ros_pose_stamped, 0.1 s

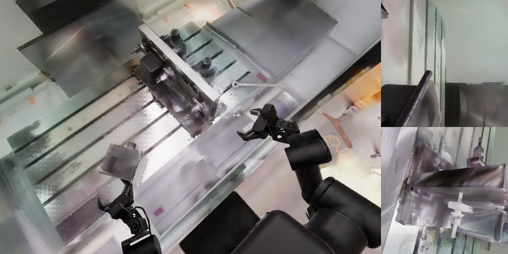R 364 -337 131, 80 21 -56, 27 -96 3, 107. L 535 257 39, 99 6 -12, 6 -100 0, 107. Camera 254 44 915, 28 -24 -93, -65 -76 0
right_pose: {position: {x: 0.3640, y: -0.3369, z: 0.1312}, orientation: {x: -0.875, y: -0.127, z: -0.464, w: 0.053}}
right_gripper: {position: 0.1066}
left_pose: {position: {x: 0.5354, y: 0.2572, z: 0.0392}, orientation: {x: -0.748, y: -0.022, z: -0.663, w: 0.018}}
left_gripper: {position: 0.1066}

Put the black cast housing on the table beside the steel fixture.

left_pose: {position: {x: 0.5448, y: 0.2331, z: 0.0410}, orientation: {x: -0.746, y: -0.005, z: -0.666, w: 0.003}}
